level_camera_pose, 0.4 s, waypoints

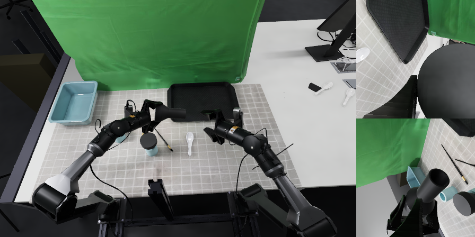R 95 637 399, -61 44 66, 17 89 -43, 76. L -102 665 465, 61 46 64, 16 -87 47, 80. Camera 950, -2 84 54, 100 2 0
R524659350439544566517589457076 L475666366561546564516413547080

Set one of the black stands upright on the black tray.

R519657352435544562508585448076 L480664364566542562504415553039
